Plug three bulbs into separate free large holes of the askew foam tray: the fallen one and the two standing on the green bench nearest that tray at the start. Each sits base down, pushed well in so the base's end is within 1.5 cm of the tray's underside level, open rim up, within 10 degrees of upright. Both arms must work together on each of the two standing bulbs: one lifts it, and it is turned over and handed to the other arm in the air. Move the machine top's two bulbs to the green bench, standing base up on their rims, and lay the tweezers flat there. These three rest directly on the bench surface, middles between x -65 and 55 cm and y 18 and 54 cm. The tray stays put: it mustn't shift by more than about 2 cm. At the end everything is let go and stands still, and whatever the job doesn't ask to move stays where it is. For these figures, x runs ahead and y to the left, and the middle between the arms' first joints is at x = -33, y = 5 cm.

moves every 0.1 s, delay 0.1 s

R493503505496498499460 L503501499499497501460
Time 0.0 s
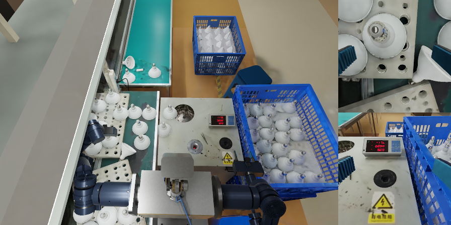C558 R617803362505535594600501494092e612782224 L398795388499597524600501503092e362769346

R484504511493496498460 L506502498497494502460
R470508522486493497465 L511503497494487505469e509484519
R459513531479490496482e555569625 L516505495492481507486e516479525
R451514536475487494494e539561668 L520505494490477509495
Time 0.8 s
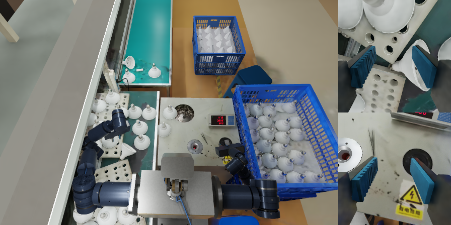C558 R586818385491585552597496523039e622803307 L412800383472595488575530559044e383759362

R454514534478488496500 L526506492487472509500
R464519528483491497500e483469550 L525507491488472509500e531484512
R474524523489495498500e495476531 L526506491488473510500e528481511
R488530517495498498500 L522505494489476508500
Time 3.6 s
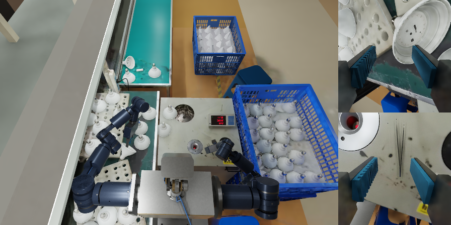C558 R577836380491596527595500532038e627797321 L430805376475577442515563577044e407751368

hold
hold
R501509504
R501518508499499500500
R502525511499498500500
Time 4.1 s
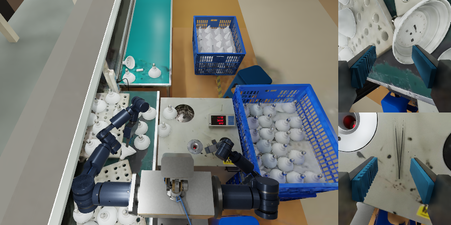C558 R577840382491596526595500532038e628798320 L430805376475577442515563577044e407751368

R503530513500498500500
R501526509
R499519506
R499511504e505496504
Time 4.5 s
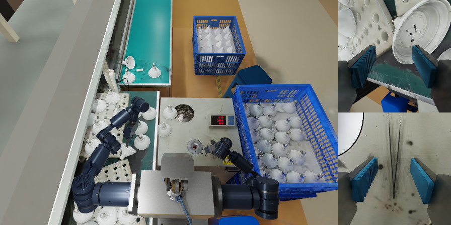C558 R578851386490596526594500534038e629798318 L430805376475577442515563577044e407751368

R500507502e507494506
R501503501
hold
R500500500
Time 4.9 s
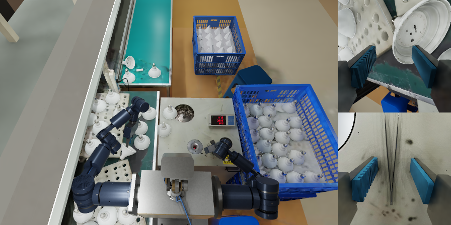C558 R578852386491596526594500534038e631797319 L430805376475577442515563577043e407751368

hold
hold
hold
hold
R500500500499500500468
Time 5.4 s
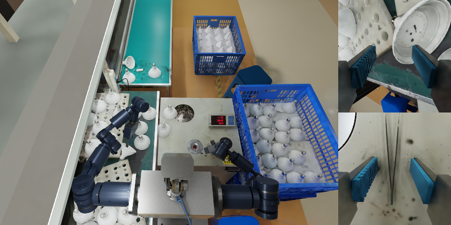C558 R578852386491596526594500534038e631797318 L430805376475577442515563577043e407751368

R500500500499500500468
R500500500500500500487
hold
hold
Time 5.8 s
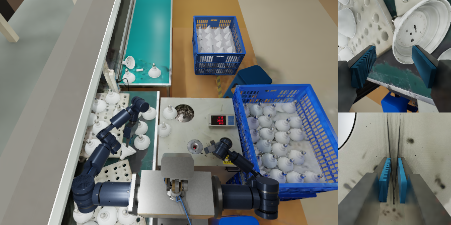C558 R578852385491596525594500534009e630797318 L430805376475577442515563577043e407752368

hold
R499497496 L499504497
R498493492 L498509495501499500500
R493480488 L496514491
R489469484 L495518489501499500500
R477464486501496501500 L496517489e483510496
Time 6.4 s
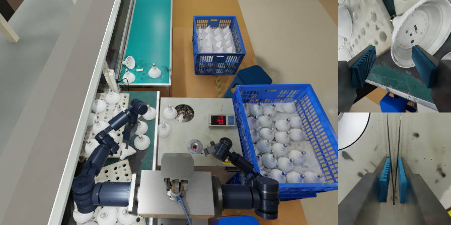C558 R575844380491596525594500534009e628797320 L429810373477579443514561578043e403755367

R466462489501493502500 L496514490e485506497
R453467490502489502500 L497509493
R444472490503485503500 L498507494
R440474490503484504500 L499504497
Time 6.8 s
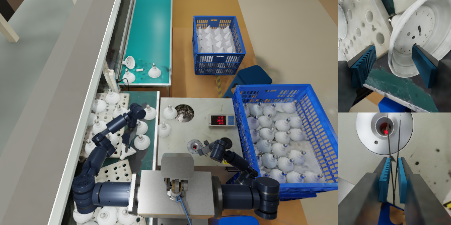C558 R556830376483595526587502548009e617794328 L427814370477579443514561578043e399758366

R441475490502484503500
R440481487502485503500
R439487485503485503500
R438494482503485503500
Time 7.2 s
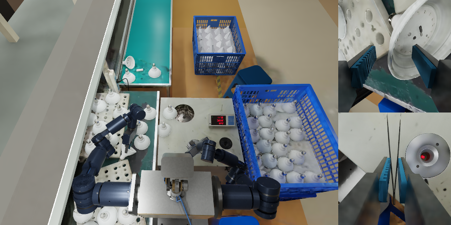C558 R530822372473593524573504568009e602790335 L427815370477579443514561578043e398759366

R437498480502485503500
R437500479502485503500
R437500479502485504500
R437500479502485503500
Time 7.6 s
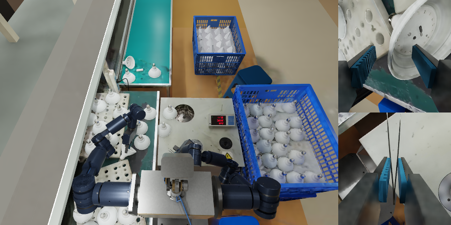C558 R502822364463591520555504583009e587786336 L427815370477579443514561578043e398759366

R437500479503486503500e469479507
R441501480503486503500e473477508
R444503482502486503500
R449508484501488503500
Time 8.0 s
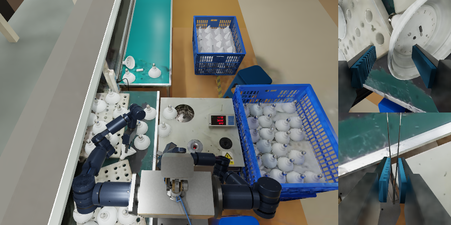C558 R475823356455588514536503593009e574778337 L427815370477579443514561578043e398759366

R455511485502490502500
R463512487502492502500e480481500
R469512488501493502500e484480503
R482512494500496501500
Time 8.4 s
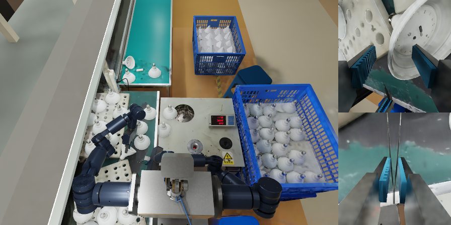C558 R459829351451587510523501597009e564773335 L427815370477579443514561578043e398759366

R493512497
R498509499
R499506500e501488510
R500503500e502487511
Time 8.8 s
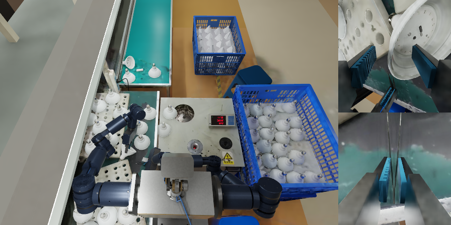C558 R456832349450586509521502598009e563771336 L427815370477579443514561578043e398759366

R501500502
hold
hold
R500500500501499500522 L500500500500500500460
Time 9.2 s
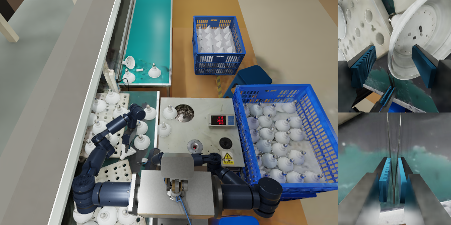C558 R456832350450586509521502598009e563769337 L427815370477579443514561578043e398759366

R500500500501499500522 L500500500500500500460
R500500500500500500507 L500500500500500500476
L500500500501500499494
L500500500500500500494
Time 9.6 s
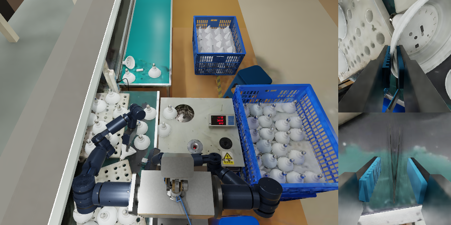C558 R456832350450586509521502598031e563769338 L427814370477579443514561578007e398759366

L500500500500500500494
R502495500 L500494500
R504490499 L500489500
R506480499 L499480498499501499494
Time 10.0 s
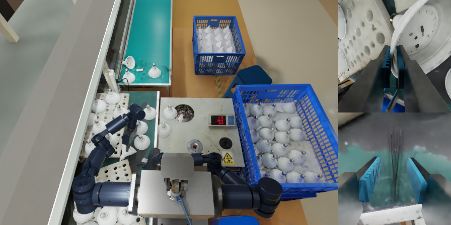C558 R457830349450586509521501598031e564767339 L427813370477579443514561578007e397758366

R509472499e507485515 L498471497499501498494
R510470499e508484515 L490470491500508488494
R511470500 L482472484500515479494e451486493
R508478500 L470478478499520469494e432487482
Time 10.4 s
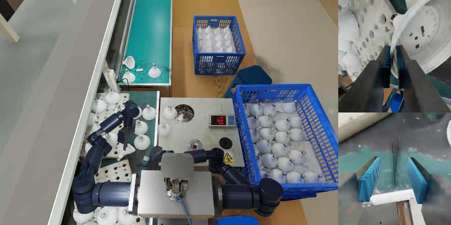C558 R461817349450586510521501598031e566763343 L423800366484581444534558574007e386756363

R505486501 L461482474499525461494
R502494500 L456487475499526461494
L455491477499526461494e441497458
Re499505497 L455496479500526461494e447493456
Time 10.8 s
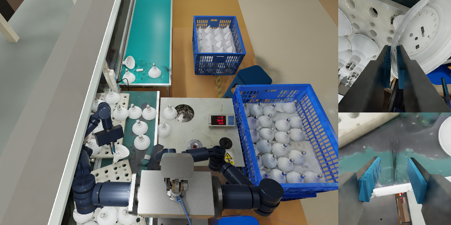C558 R462814349450586510521501598031e567762345 L405795356511581442587520545007e359755350

Re499505496 L454499480502526463494
L458500474511527467494
L462501469519527471494
L469504473519522479494e462475442
